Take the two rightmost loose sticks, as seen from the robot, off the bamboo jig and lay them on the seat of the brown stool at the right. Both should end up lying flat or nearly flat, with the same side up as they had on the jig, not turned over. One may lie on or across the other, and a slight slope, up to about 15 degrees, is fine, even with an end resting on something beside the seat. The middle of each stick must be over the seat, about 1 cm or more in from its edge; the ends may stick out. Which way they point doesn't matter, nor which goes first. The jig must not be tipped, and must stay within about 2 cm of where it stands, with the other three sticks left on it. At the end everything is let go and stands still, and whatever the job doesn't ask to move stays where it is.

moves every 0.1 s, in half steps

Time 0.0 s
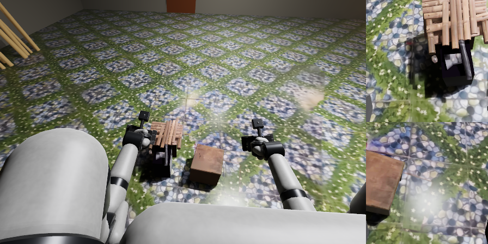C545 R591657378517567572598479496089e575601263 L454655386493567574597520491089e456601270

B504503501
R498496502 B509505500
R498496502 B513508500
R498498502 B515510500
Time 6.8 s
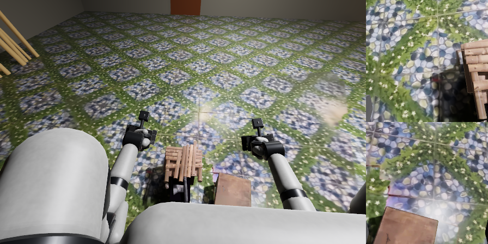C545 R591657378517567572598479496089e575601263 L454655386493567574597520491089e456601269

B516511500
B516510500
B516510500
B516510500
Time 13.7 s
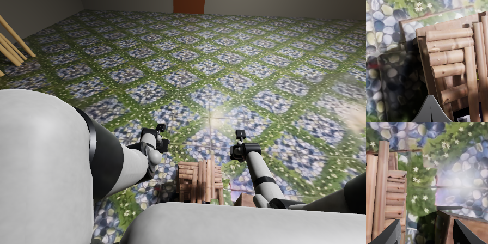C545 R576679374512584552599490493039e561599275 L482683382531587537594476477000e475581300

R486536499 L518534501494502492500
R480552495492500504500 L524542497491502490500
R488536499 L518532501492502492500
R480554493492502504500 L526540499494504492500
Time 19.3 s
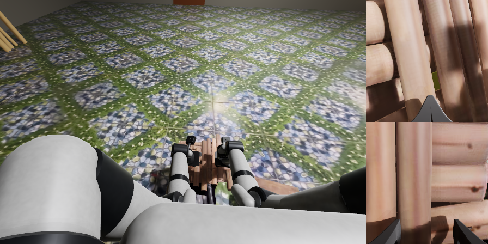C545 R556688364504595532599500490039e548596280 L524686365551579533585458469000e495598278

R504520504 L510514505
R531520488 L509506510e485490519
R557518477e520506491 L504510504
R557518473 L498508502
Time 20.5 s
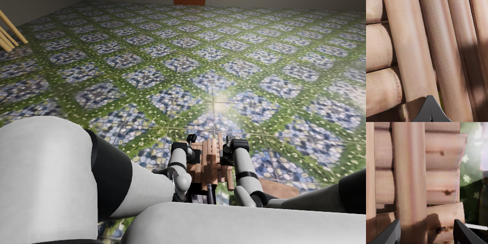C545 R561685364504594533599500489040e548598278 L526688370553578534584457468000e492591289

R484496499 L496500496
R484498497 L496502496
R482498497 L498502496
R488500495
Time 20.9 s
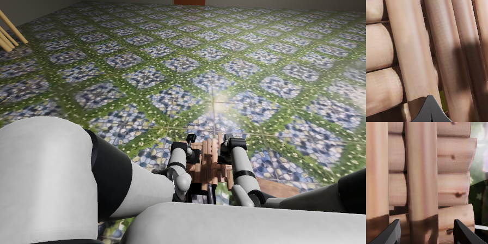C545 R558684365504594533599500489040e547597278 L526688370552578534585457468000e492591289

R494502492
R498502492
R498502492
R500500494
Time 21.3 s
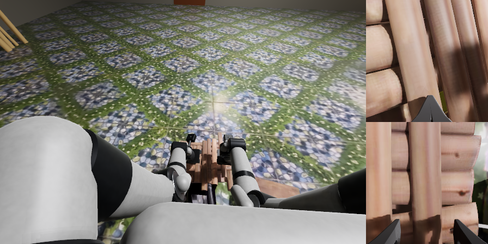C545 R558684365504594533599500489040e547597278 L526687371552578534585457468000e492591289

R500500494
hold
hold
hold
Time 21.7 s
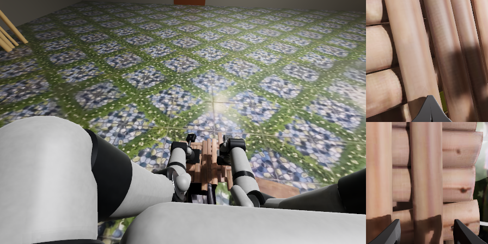C545 R557685364504595532599500489040e547597278 L526687371553578534584457468000e492591289

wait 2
R500508500500496500500
R500516500500494500500
R502516502502494500500
R505504510
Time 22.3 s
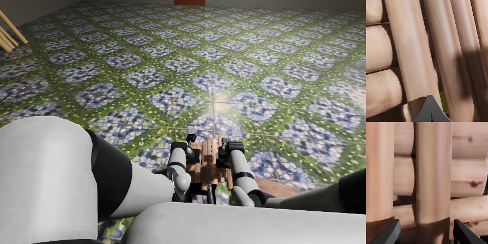C545 R556688362503595531600499492040e548597279 L526687371553578534584457468000e492591289

R507502514
R503506510
R504508508
R502508508
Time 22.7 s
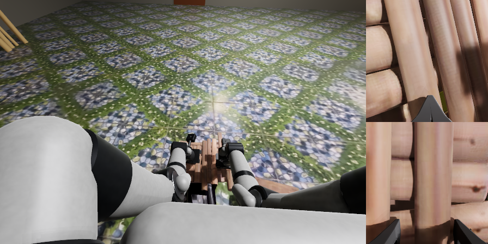C545 R557690363503595532600499493040e548596281 L525687371553578534584457468000e492591289

R502504508
R502500504
hold
hold
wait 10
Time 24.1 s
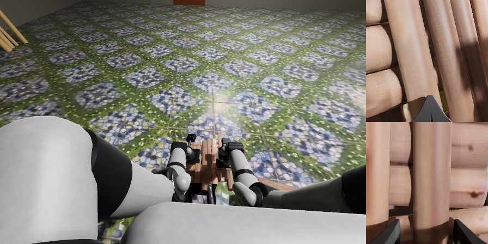C545 R557690364503595532600499493040e549595282 L525687371553578534584457468000e492591289

R502500502500500502460
R502500502500500502460
R498498500500500502476
R500496500500500502477
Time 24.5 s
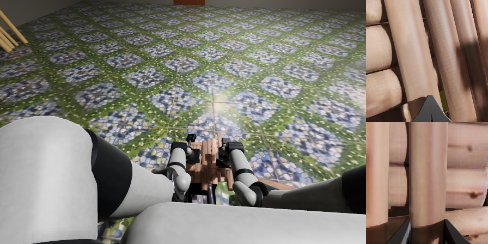C545 R557690364503595532600499493024e549595282 L525687371553578534584457468000e492591289

R500498502502500502477
R498498502502500502477
R506474502
R514452499
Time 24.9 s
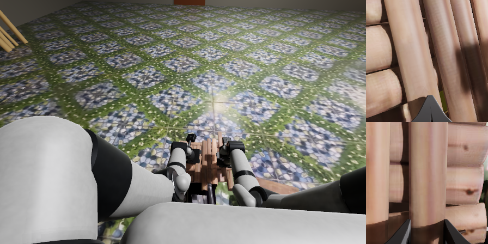C545 R558687364503595532600499493024e549597279 L525687371553578534584457468000e492591289

R542454492
R559466483500504500490
R567478474498506500490
R567488474498508500490
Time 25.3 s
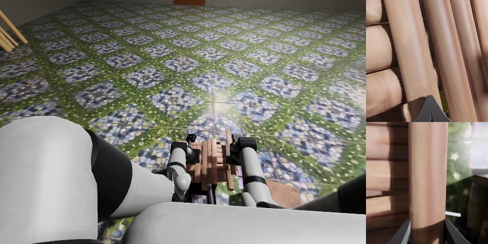C545 R568680361504595532600499491024e552601273 L525687371553578534584457468000e492591289

R571494478500508500490
R575498476500510502490
R551500481500506502490
R549500483500506500490
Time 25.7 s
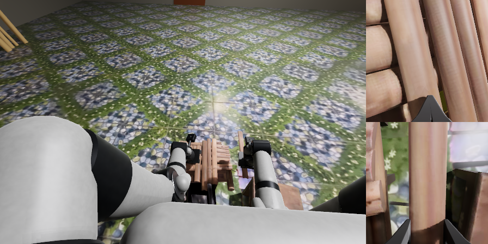C545 R581679357506595532599499485024e557602270 L525687371553578534584457468000e492591289

R555502479500506502490
R573502474500508502490
R557502479500506500490
R547504475500504500490
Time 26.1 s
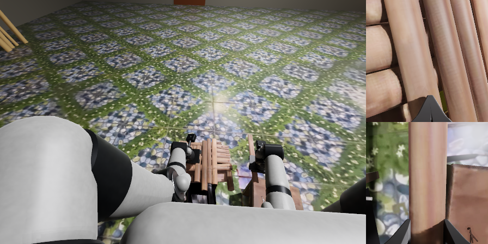C545 R592680353508595531598498481024e561603268 L525687371553578534584457468000e492591289

R548508471502504502490
R564510460502506500490
R550508469
R538510470
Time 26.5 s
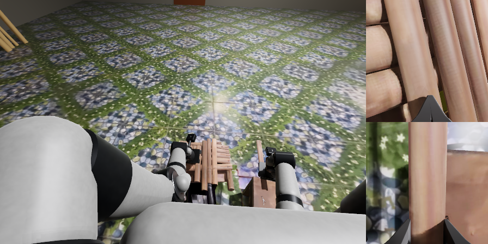C545 R602683345508595530598499478024e565604262 L525687371553578534584457468000e492591289

R538514466502502502490
R551518453
R540514462
R532514464
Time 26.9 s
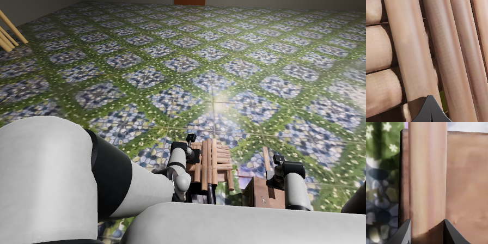C545 R609687336508595529597499477024e568605257 L525687371553578534584457468000e492591289

R536514462
R549518451504502500490
R536516460
R528516462
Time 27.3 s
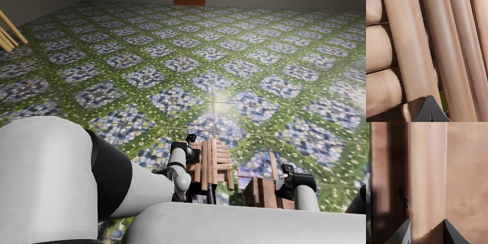C545 R616690328509595530597499475024e570606252 L525687371553578534584457468000e492591289

R534518460502502502490
R547522447
R534518456
R526522460
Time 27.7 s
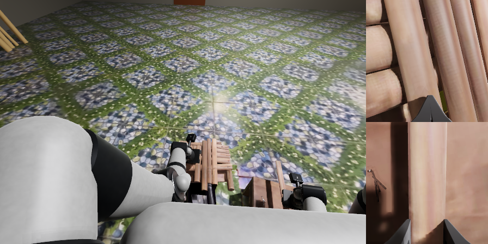C545 R623695319508595530597500475024e573606247 L525687371553578534584457468000e492591289

R532526460504502500490
R543528451
R530522460
R518530471
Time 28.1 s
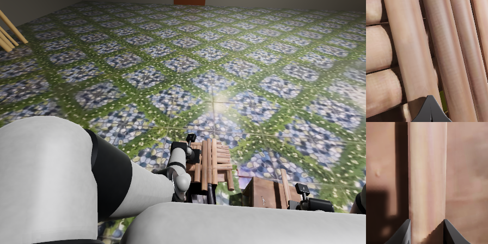C545 R628702310509595530596499474024e574606245 L525687371553578534584457468000e492591289

R517536481
R521534481
R522524491
R518510503
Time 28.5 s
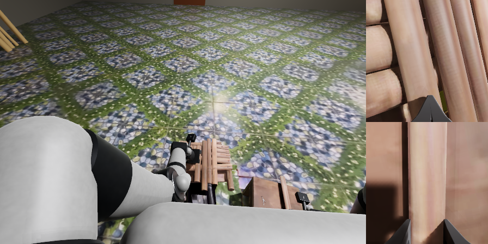C545 R629710304507595529597501474024e577605248 L525687371553578534584457468000e492591289

R514506507
R512508507
R510508507
R511504509
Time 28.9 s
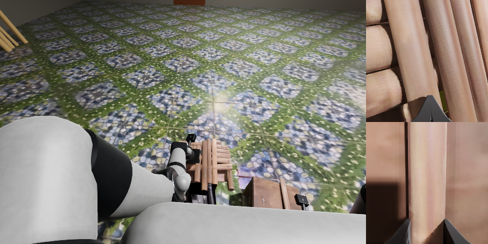C545 R630714304507595530597501474024e578604252 L525687371553578534584457468000e492591289

R511502511
R511504511
R509504510
R509500510
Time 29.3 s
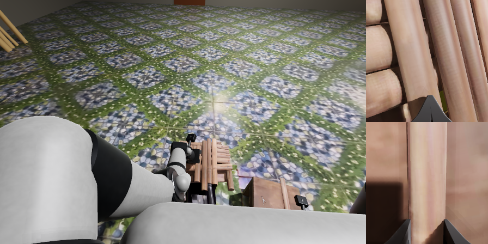C545 R631716304508595530596500474024e580602257 L525687371553578534584457468000e492591289

R506496508
R504496506
R504494506
R504496504
R504494506
R502496504
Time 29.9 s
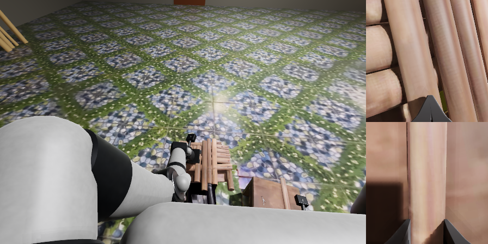C545 R631716304508595531596500474024e581601258 L525687371553578534584457468000e492591289

R502496504
hold
hold
R502498502500500500517
R500498502500500500517
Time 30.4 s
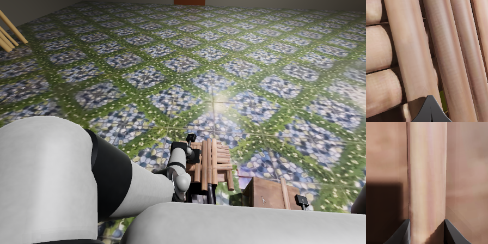C545 R631716304508595531596500474024e581601258 L525687371553578534584457468000e492591289

R500496504500500500515
R500500500
R500500500
hold
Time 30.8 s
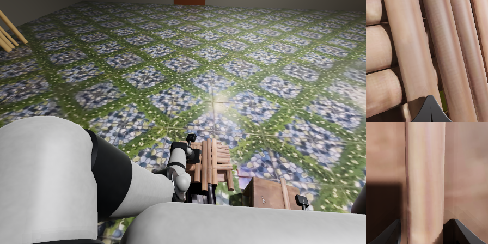C545 R632716304508595531596500474039e582600258 L525687371553578534584457468000e492591289

hold
hold
R502478504
R502458508
R487440513
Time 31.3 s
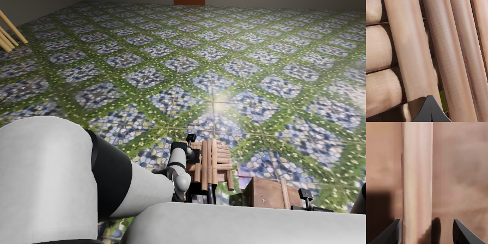C545 R634707309510594533597498474039e579603252 L525687371553578534584457468000e492591289

R468438506496500504500
R452436533
R443438557
R438456568500498502500
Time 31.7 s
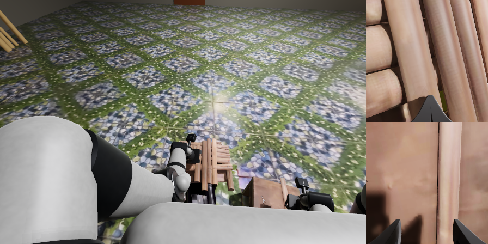C545 R627696315509595531597499474039e574606245 L525687371553578534584457468000e492591289

R451470557
R459476548498500500500
R470482534
R468478544
